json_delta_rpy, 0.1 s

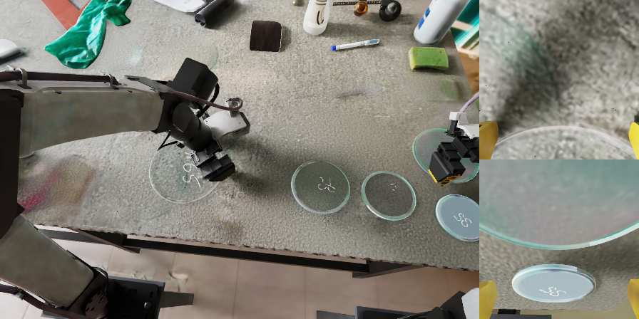R 282 -394 37, -36 -1 -93, 6 -100 -1, 93. L 318 113 13, 18 -28 -94, -84 -54 0, 93. Camera 30 8 556, 45 9 -89, 11 -99 -4

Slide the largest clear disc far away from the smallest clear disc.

{"right": {"grip": 1.00}, "left": {"position": {"x": -3.3, "y": 7.4, "z": 0.5}, "rotation": {"roll": -0.3, "pitch": -0.2, "yaw": -1.1}, "grip": 1.00}}
